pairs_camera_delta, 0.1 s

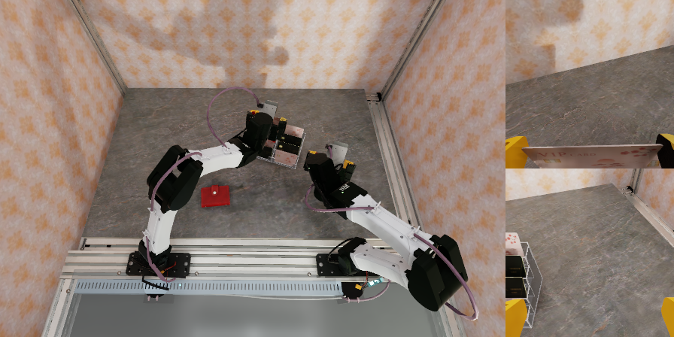R 250 -30 893, 30 -52 80, 94 28 -18, 93. L 59 -185 990, 30 -63 71, 95 29 -14, 84. Camera 938, 0 -49 -87

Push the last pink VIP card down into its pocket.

R: position x=+0 y=+0 z=+0 rotation rx=+0.0 ry=+0.0 rz=-0.1 grip=+1 | L: position x=-7 y=-7 z=-29 rotation rx=-3.9 ry=-0.9 rz=+0.5 grip=-2
